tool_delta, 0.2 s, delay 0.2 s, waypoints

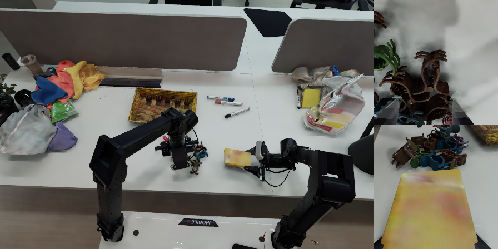R 241 836 388, -92 34 19, 21 2 98, 60. L -28 823 405, -1 100 0, -98 -1 -19, 39. Camera 896, 1 83 56, 100 -1 0

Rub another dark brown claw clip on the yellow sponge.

R492501500499496500461 L505503502498503501501
